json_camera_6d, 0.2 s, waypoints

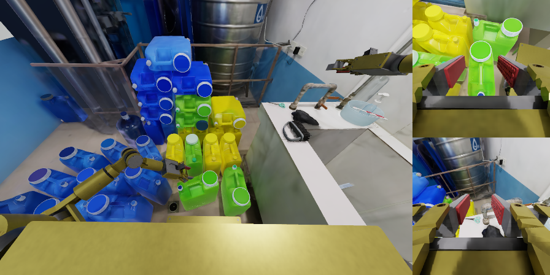R 542 -289 549, 1 -41 91, 98 19 7, 40. L -100 219 806, 58 35 74, 32 74 -59, 58. Base. Camera 1317, 2 -66 -75
{"right": {"position": [0.542, -0.289, 0.549], "rotation": [0.202, -0.890, -0.408, 0.979, 0.188, 0.073], "gripper": 0.040}, "left": {"position": [-0.100, 0.219, 0.806], "rotation": [0.755, -0.575, -0.316, 0.315, 0.740, -0.595], "gripper": 0.058}, "base": [0.000, 0.000, 0.000]}

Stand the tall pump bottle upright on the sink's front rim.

{"right": {"position": [0.626, -0.330, 0.567], "rotation": [0.232, -0.822, -0.519, 0.971, 0.231, 0.068], "gripper": 0.041}, "left": {"position": [-0.100, 0.218, 0.806], "rotation": [0.753, -0.576, -0.317, 0.316, 0.740, -0.594], "gripper": 0.058}, "base": [0.000, 0.000, 0.000]}
